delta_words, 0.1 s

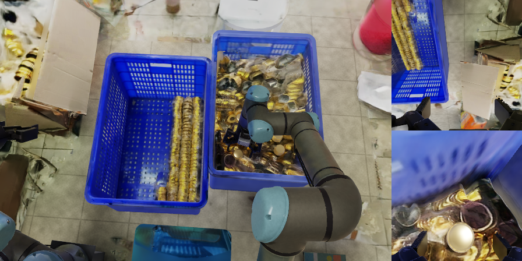R 175 1262 344, -12 91 -41, -96 0 29, 88. L -473 822 297, 6 87 50, -99 1 11, 88. Camera 1550, 0 94 33, 100 0 0

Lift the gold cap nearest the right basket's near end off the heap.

R right 0 close 25
